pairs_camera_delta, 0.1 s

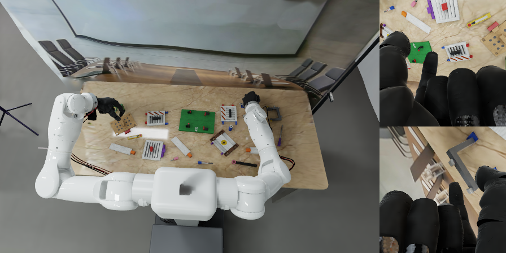R 385 -141 1399, 20 25 95, 0 97 -26, 30, tips 5 -127 190, 9 -166 190, -3 -130 114, 11 -124 105, 25 -127 96. L -336 -43 1099, 61 70 36, 3 -47 88, 30, tips -19 136 202, -15 166 189, -25 138 99, -4 131 97, 12 130 94. Camera 1308, -1 -47 -88

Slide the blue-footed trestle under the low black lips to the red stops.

R: position x=-3 y=-12 z=+13 rotation rx=+0.9 ry=+1.9 rz=+0.2 grip=-1 thumb thumb_x=+0 thumb_y=+0 thumb_z=+0 | L: position x=+0 y=+0 z=+0 rotation rx=+0.0 ry=+0.0 rz=-0.1 grip=-2 thumb thumb_x=+0 thumb_y=+0 thumb_z=+0
